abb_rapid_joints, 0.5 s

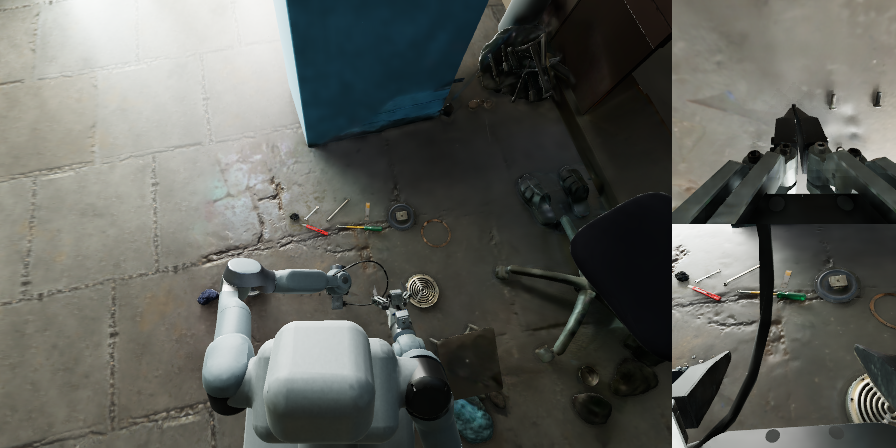R joints -115 72 28 122 11 -13 3, 296 -216 228, 80 11 -59, 14 -99 2, 101. L joints 13 -78 80 -77 44 -5 59, 288 -24 24, 0 0 -100, 1 100 0, 3. Camera 77 -24 1554, 33 0 -94, 0 -100 0
T_ROB_R: MoveAbsJ [-114.8,72.2,27.7,122.4,11.3,-13.3,3.4], vmax, fine, tool0;
T_ROB_R: g_MoveTo 101.4;
T_ROB_L: MoveAbsJ [13.1,-77.8,80.0,-77.3,43.6,-5.2,59.4], vmax, fine, tool0;
T_ROB_L: g_MoveTo 2.6;

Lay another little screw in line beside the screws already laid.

T_ROB_L: MoveAbsJ [15.6,-78.5,78.2,-74.8,45.5,-5.6,59.3], vmax, fine, tool0;
T_ROB_L: g_MoveTo 0.0;
